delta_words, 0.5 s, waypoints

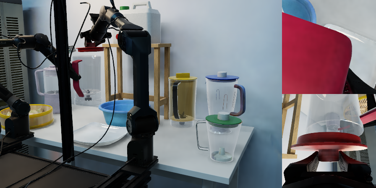R -231 16 1338, -47 54 70, -83 -1 -55, 40. L -281 159 1254, 71 70 -1, -3 2 -100, 18. Camera 421, 0 18 98, 100 1 0

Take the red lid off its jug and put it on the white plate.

R right 84 up 3 near 73 tipaway 3 cw 26 tipleft 2 close 40 L right 0 close 18
